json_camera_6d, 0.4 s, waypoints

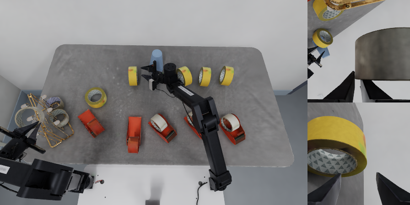R -59 -174 967, -86 -32 40, -2 -75 -66, 44. L -451 84 670, 28 -68 68, -78 -57 -26, 6. Camera 907, 1 -42 -91
{"right": {"position": [-0.059, -0.174, 0.967], "rotation": [-0.510, 0.573, -0.642, -0.020, -0.753, -0.657], "gripper": 0.044}, "left": {"position": [-0.451, 0.084, 0.670], "rotation": [-0.564, 0.457, 0.688, -0.778, -0.574, -0.256], "gripper": 0.006}}

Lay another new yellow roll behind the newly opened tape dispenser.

{"right": {"position": [-0.059, -0.174, 0.965], "rotation": [-0.500, 0.580, -0.643, -0.016, -0.748, -0.663], "gripper": 0.044}, "left": {"position": [-0.480, 0.098, 0.665], "rotation": [-0.353, 0.681, 0.641, -0.914, -0.397, -0.082], "gripper": 0.000}}
